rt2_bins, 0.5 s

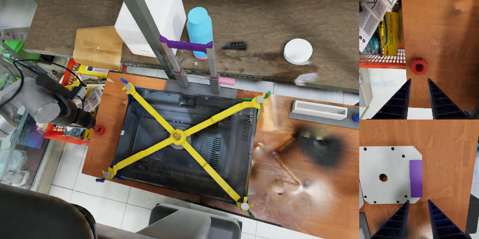R 224 -629 97, -1 -15 -99, -100 6 0, 37. L 286 342 66, 0 0 -100, 3 -100 0, 34. Camera 179 -173 854, 22 23 -95, 18 -96 -20

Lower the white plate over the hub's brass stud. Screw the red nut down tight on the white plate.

0 129 116 125 126 129 126 161 128 128 128 128 128 128 170
